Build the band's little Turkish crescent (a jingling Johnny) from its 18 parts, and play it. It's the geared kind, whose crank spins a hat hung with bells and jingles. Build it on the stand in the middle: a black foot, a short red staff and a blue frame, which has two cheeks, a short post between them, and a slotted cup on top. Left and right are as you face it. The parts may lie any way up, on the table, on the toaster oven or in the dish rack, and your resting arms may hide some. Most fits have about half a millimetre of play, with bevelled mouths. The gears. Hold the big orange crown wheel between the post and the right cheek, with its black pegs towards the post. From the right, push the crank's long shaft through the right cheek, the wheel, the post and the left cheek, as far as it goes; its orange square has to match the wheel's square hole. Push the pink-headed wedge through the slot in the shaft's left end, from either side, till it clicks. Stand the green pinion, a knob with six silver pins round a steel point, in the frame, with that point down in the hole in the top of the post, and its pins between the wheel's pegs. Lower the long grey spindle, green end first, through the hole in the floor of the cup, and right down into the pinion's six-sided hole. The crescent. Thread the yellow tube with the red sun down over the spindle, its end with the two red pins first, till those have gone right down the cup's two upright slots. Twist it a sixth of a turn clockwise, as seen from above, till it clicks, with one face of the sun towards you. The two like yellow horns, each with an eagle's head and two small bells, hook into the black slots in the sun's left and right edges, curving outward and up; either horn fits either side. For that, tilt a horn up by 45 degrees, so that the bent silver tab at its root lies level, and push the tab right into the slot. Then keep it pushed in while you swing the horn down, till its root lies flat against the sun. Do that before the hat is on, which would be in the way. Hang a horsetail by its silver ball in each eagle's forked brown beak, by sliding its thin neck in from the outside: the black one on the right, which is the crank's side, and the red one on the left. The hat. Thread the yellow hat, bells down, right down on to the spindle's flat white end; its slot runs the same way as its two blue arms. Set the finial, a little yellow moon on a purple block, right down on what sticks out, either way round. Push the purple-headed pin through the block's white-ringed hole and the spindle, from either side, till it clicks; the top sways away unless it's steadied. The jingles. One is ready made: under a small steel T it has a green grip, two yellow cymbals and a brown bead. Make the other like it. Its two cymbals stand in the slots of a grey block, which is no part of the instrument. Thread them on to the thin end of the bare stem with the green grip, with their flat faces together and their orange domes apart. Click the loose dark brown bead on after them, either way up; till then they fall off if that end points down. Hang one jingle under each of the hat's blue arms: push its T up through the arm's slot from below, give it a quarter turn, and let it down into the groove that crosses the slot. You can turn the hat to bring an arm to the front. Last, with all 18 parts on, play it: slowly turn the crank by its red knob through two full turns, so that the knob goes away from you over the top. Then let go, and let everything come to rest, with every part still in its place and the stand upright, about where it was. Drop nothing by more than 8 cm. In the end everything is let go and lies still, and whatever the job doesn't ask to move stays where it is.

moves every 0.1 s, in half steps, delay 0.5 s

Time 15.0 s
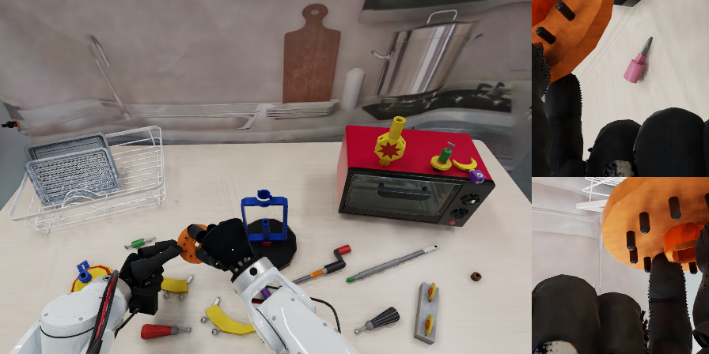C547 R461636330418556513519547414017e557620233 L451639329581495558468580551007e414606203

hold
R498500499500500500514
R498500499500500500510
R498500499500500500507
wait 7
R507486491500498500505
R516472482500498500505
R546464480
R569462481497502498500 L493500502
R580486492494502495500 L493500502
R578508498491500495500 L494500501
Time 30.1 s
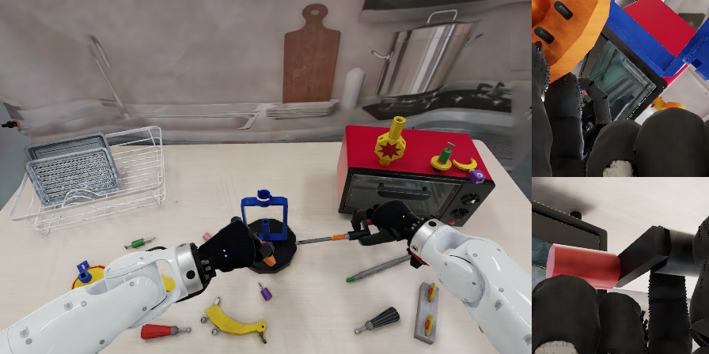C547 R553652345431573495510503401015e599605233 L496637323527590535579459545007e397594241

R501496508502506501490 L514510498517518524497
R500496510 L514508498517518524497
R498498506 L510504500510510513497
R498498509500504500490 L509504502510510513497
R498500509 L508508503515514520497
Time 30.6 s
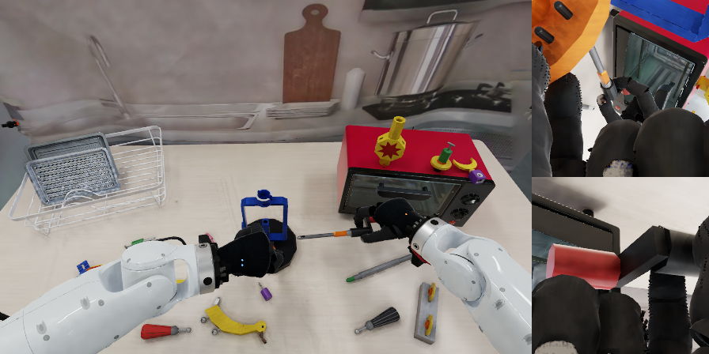C547 R554651347431572499505503400015e599606233 L500640323511587548594475524007e398593247

R497498508502502501490 L507504501510510516497
R497498508502504501490 L506504502510510516497
R495500509 L506504505515512520497
R497500508499504502490 L508502503512510514497
R499500504 L506500499505504504497
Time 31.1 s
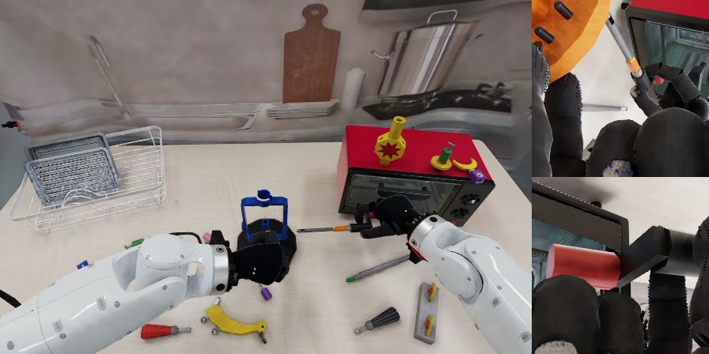C547 R554650349430572501502504400015e598606233 L502642323503583556599488511007e400592252

hold
hold
hold
hold
L500490516
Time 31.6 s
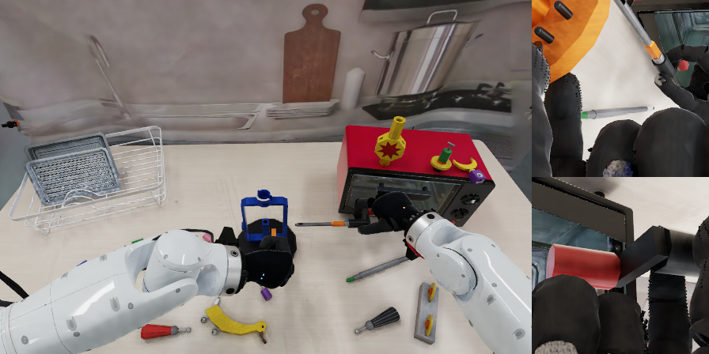C547 R553649351429571504499505400015e597607234 L503644324497577564600502502007e402591256

L501480531
L500472546
L498472547
L498484529
L497494513
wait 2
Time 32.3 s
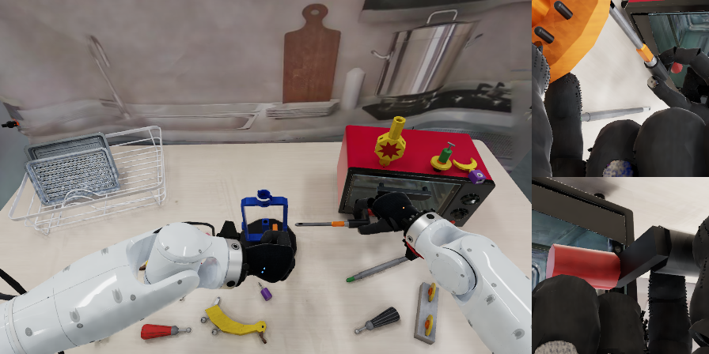C547 R553649351429571504499504400015e597607234 L504641327498577564600501501007e402591258

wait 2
L501498506
L503498510
L502498517
L500500526
L499500530
L498498532
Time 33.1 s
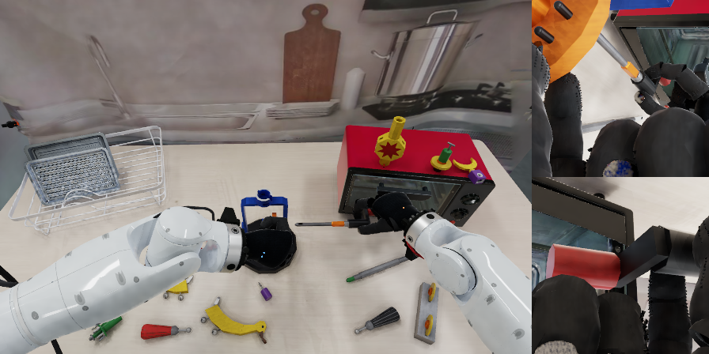C547 R553649351429571504499504400015e597607234 L504639332498577564600501502007e404590261

L499498527
L500500526
L502502517
L501506508
L502512501
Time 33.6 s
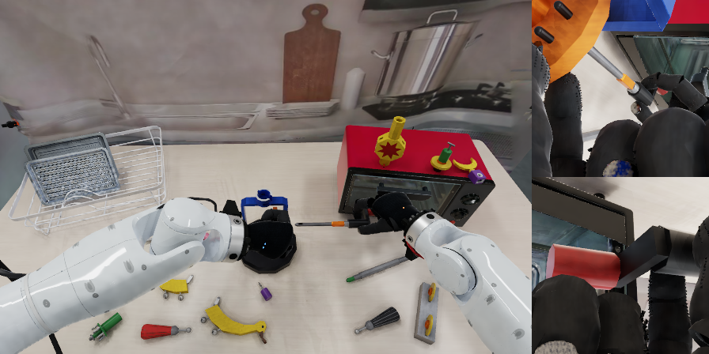C547 R553649351429571504499504400015e597607234 L504639337498577564600501502007e406590263

L501516498
L501520498
L501520498
L501518498
L500516497
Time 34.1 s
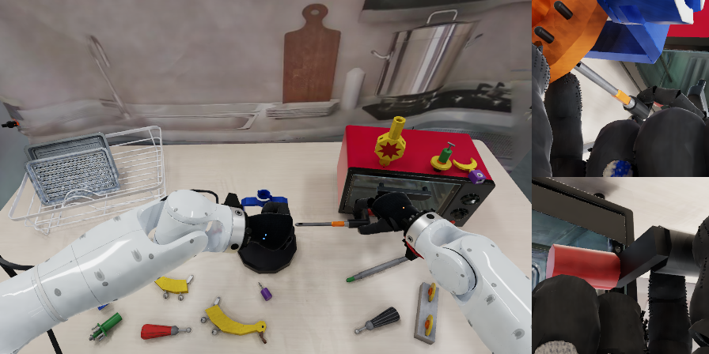C547 R553649351429571504499504400015e597607234 L504640341498577564600501502007e408590265

L500516497
L500518497
L501514498
L501508498
hold
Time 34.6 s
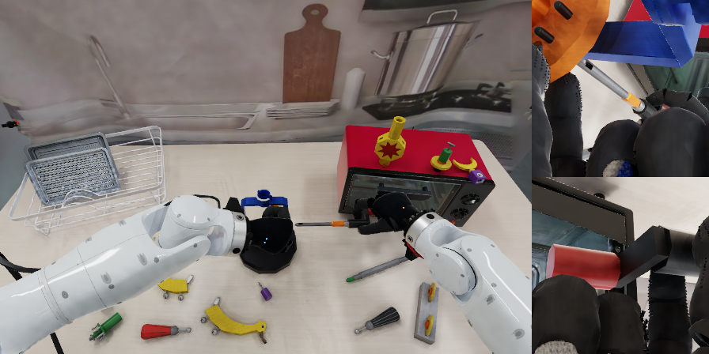C547 R553649351429571504499504400015e597607234 L504644341498577564600501502007e409591265

hold
hold
R493500499 L500502497
R486500499503500500490 L499502494
R481500498 L501502496
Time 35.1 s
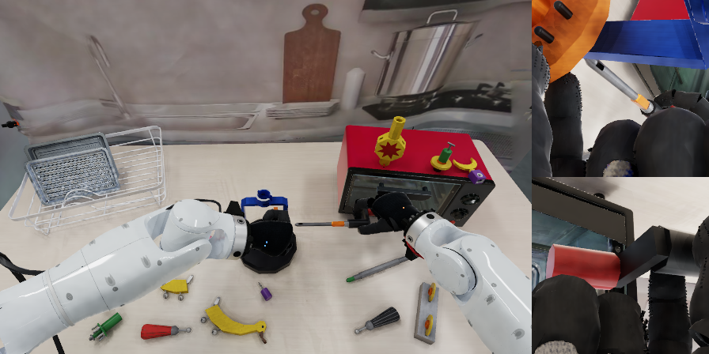C547 R553649351429571504499504400015e596607234 L504646341498577564600501502007e409591265

R480502497
R481502498
R480502497
R478502498
R478502498
R473502499
R469500501
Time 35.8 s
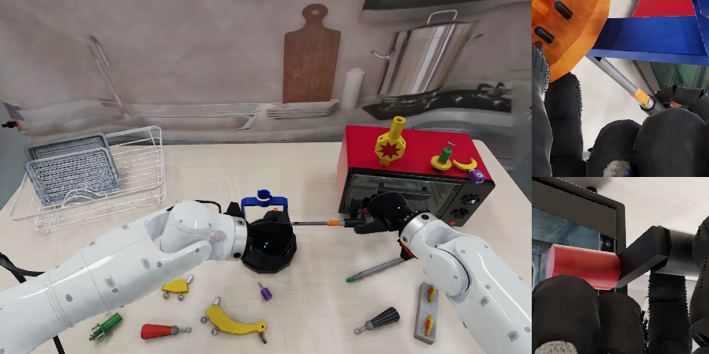C547 R550649351429571505498506400015e595608234 L504646340498577564600501502007e409592265

R462498500
R460498499
R460498499
R460500499
R459500501
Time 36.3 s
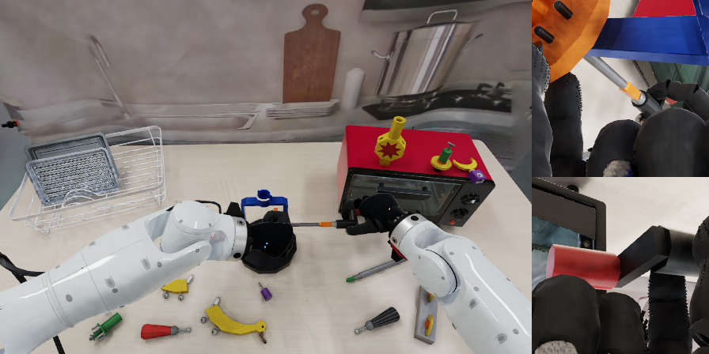C547 R544649351429571505498505400015e593610234 L504646340498577564600501502007e409592265

R459500501
R460498499
R463498499
R474498500
R477500500
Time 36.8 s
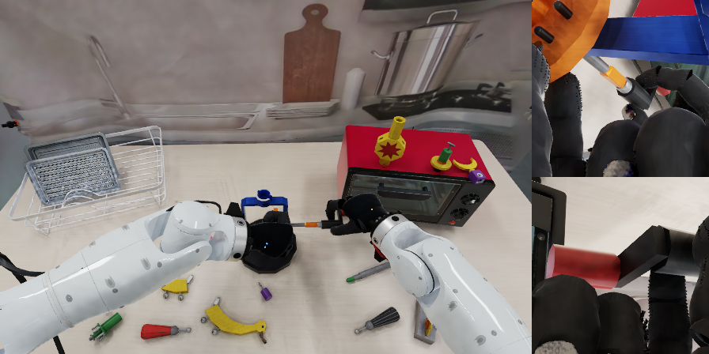C547 R536649351429571505498505400014e590611235 L504646340498577564600501502007e409592265

R477500500
R480500499
R483498499
R484500500
R484500500
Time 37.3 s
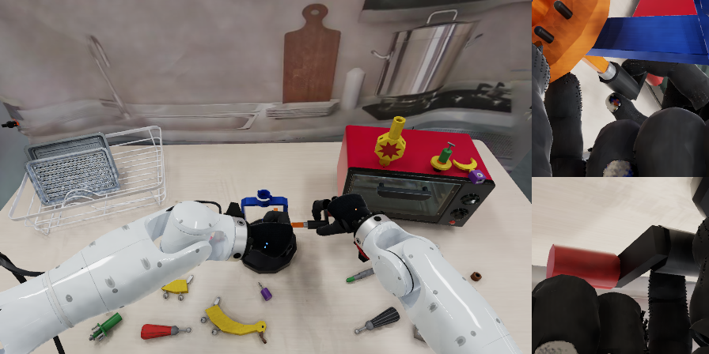C547 R528649351429571505498505400014e586613236 L504646340498577564600501502007e409592265

R486500499
R484500500
R484500500
R490500500
R496500499
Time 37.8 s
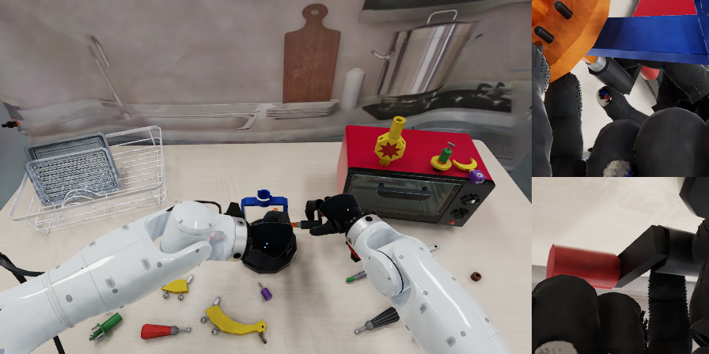C547 R524649351429571505498505400014e584614237 L505646340498577564600501502007e409592265

hold
hold
hold
hold
hold
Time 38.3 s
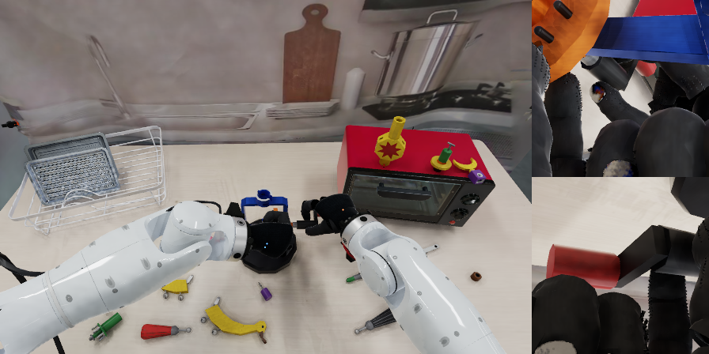C547 R522649351429571505498505400014e583614237 L505646340498577564600501502007e409592265

L500500500500502500519
L500500500500502500519
L499500502500500500512
L496498505
L496498505
L498498503
L498498503
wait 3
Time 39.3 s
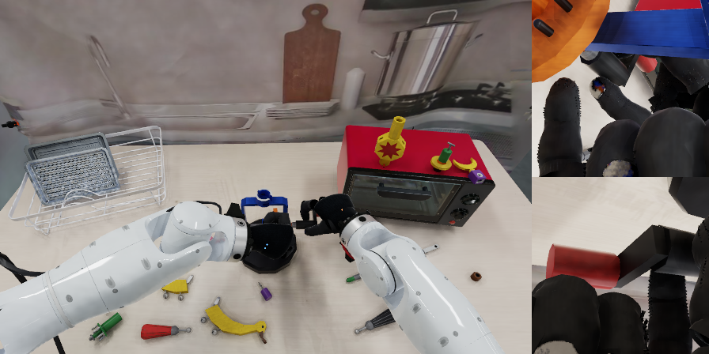C547 R521649351429571505499506400014e583614237 L505646340498577564600501501020e409591264

hold
R494500501 L500498490
R487500500 L500496477
R482500501 L500494464499500502510
R484500500498502499490 L498492460499500502510
R489500501 L501492470498500499505
R492500501 L501494476498502499515
R494500501 L499496479500500500514
R496500502 L498496480500500500506
R494500501 L501498480
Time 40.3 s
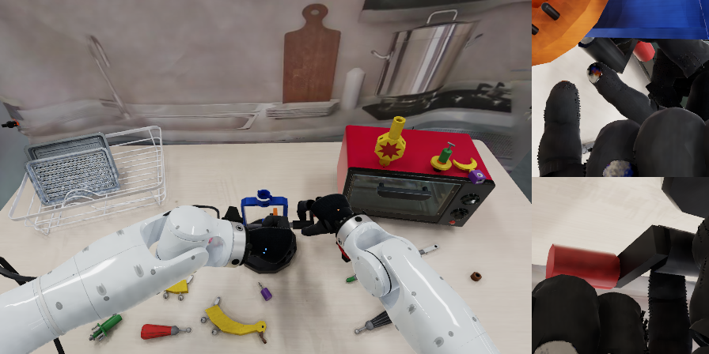C547 R519649351430571505498505400014e582615238 L504645335497576564600502502029e407591262

R494500501 L498498483
R493500499 L498498483
R493500499 L499498489
R490500500 L502500494
R486500499 L501502496
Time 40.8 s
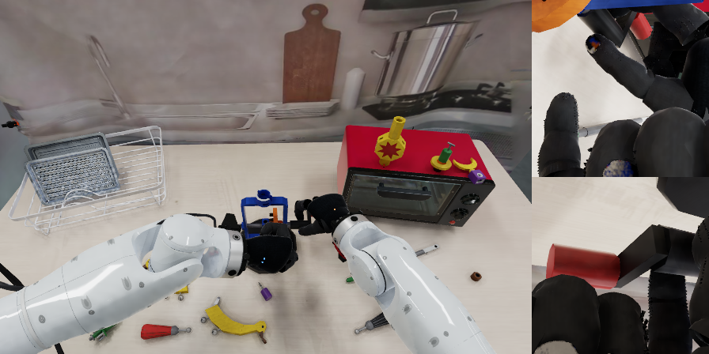C547 R518649351430571505498505400014e581615238 L504643331498576564600501502042e404591260

R486500499 L501502496
R488500499 L501502496
hold
hold
hold
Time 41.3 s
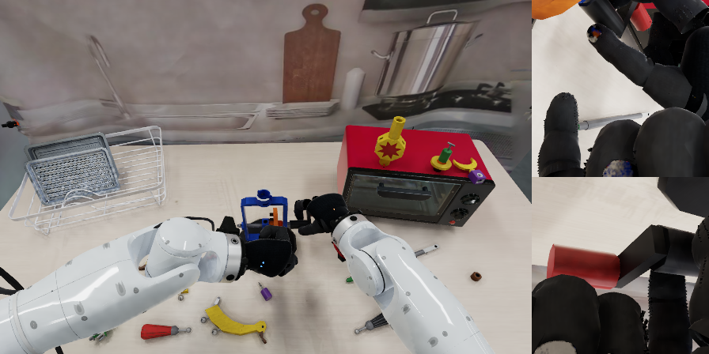C547 R517649351430571506497505400014e581615238 L503642329498577564600501501042e403591259

hold
hold
hold
R500502500498500499522
R500502500498500499522
R500500500500500500515
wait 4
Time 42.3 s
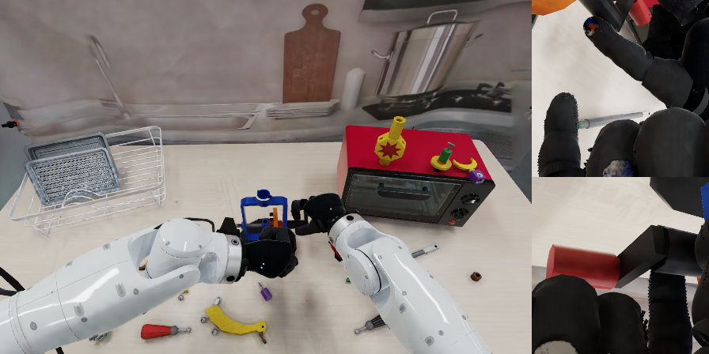C547 R516649351430571504498505400029e580615239 L503643328498577564600501501042e403591258

hold
hold
hold
hold
R518482499 L478508505492490497500
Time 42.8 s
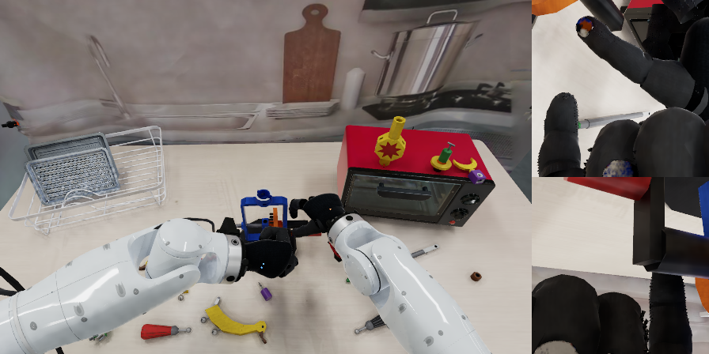C547 R515649351430571505498505400031e581615239 L503643328498577564600501501042e403591258

R535464497 L457514509485480493500
R542456498 L446516513482478494500
R539458495 L446516513482478491500
R524474499 L445518515482476491500
R508488499 L446518516483476492500
R500498497 L449518516483478492500
L448520518482478491500
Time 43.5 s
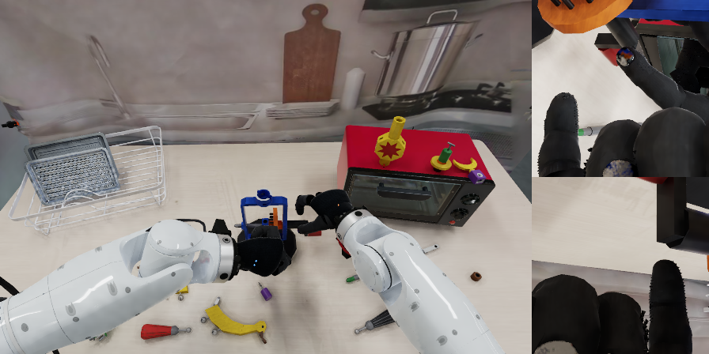C547 R521644351430571505498505400031e583614238 L497645329495583556599498512042e401591255

R501500496 L445520518482478491500
L444520519483476492500
R501500498 L447520519483476492496
L448522518482478491500
L450520519482478491500
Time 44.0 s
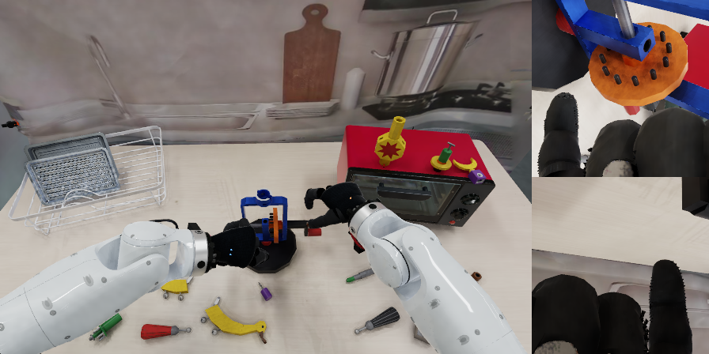C547 R524640351430571505498505400031e586613237 L484649332493592540594493532042e398590251

R503500500 L450518519482478491500
R503502500 L453518521483478492500
R502502501500502500500 L453520524482476494500
R500502500 L461520527483478492500
R498502499 L465516528486482492500
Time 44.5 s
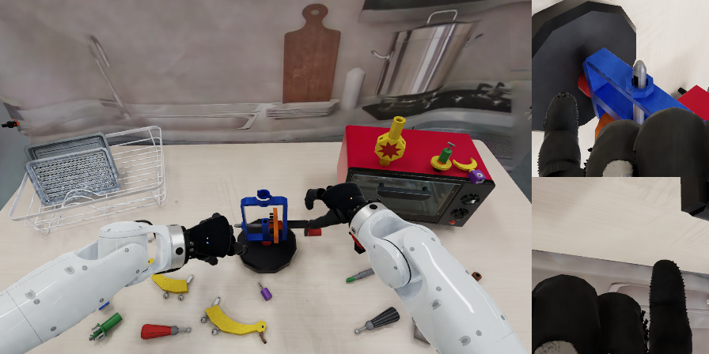C547 R524640350430571505498505400031e587613237 L472654336495597522585492552041e396591248

L472512526489486494500
L479508524492488497500
R497500500 L484508520495490496500
L486506517497492498500
L489502514497494498500
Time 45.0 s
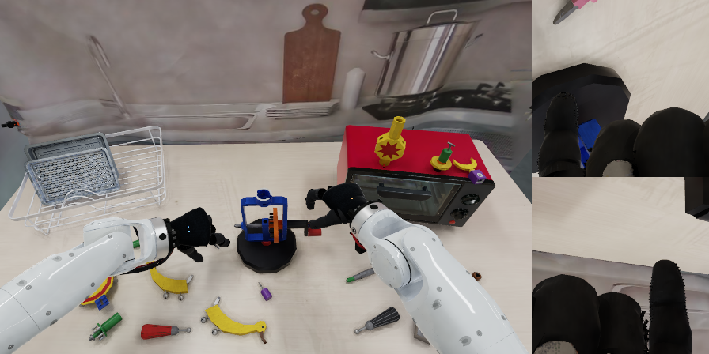C547 R525640351430571505497505400031e587613237 L461660341500600506574496568041e398592248

L492502514497494498500
R498502499 L490502515497494498500
R498500499 L492502514497496498500
R498500499500498500500 L492502514497496498500
L495500509
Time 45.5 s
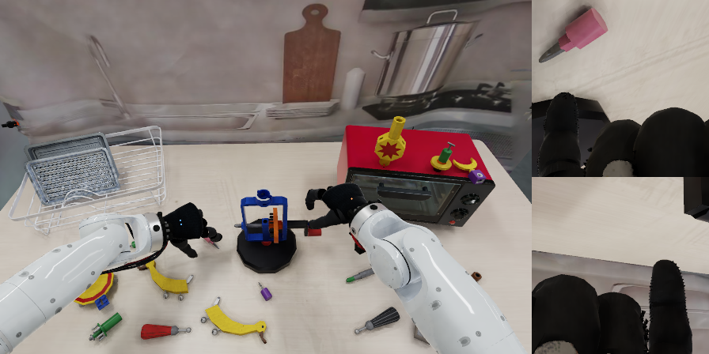C547 R525640351430571505497505400031e587613237 L457662344502600501568498573041e399593250

L499498504
L502498504
L502498504
L502496504
L502496504
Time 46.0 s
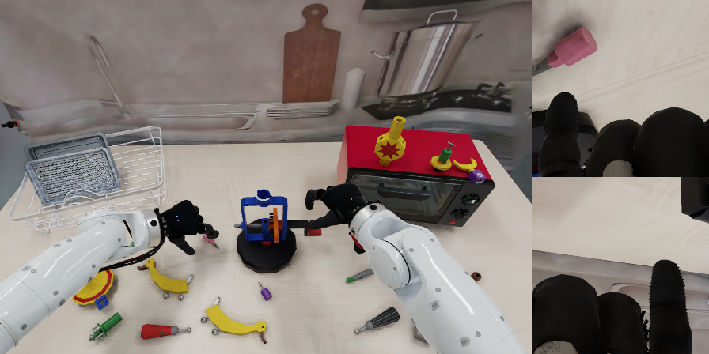C547 R524640350430571505498505400031e587613237 L454663347504600498565499576041e401593252

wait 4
L508508522
L516516538
L516516538499500502500
L507512523
L501518511
L500526503
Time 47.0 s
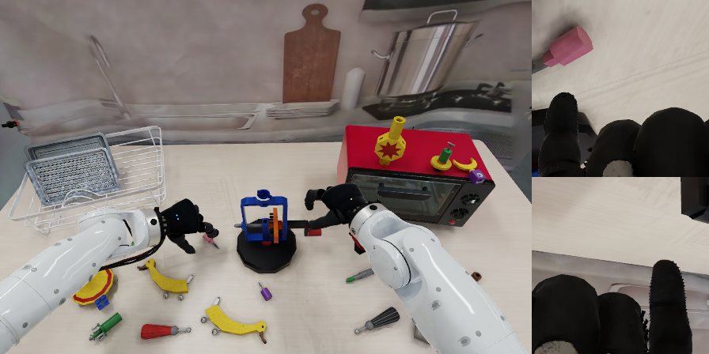C547 R525640350430571505498505400031e587613237 L455663349504600498565499576041e402593253

L502526501
L500520503
L500512503
L500512500
L501514498
